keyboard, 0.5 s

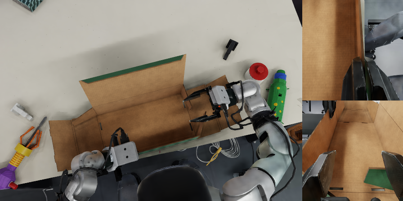R 112 846 213, -94 21 -26, -27 -1 96, 58. L -43 867 90, 68 70 21, 26 3 -96, 2. Camera 933, 0 96 27, 100 0 0

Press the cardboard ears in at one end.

R> x1 L> a1 w1 x2
